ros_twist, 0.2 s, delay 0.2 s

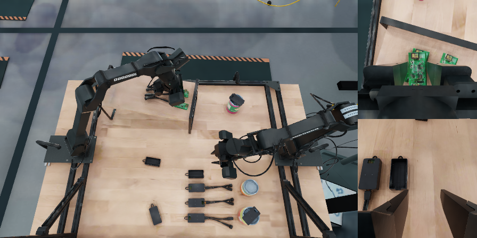R -48 -119 106, -1 64 -77, 100 1 0, 33. L 226 14 171, 4 -42 -91, -99 -11 1, 31. Camera -301 31 1027, 42 0 -91, 1 -100 1

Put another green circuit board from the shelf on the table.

right_twist: {linear: {x: 0.000, y: 0.000, z: 0.000}, angular: {x: 0.00, y: 0.00, z: 0.00}}
right_gripper: {position: 0.032}
left_twist: {linear: {x: 0.000, y: 0.000, z: -0.017}, angular: {x: 0.00, y: 0.00, z: 0.00}}
left_gripper: {position: 0.000}
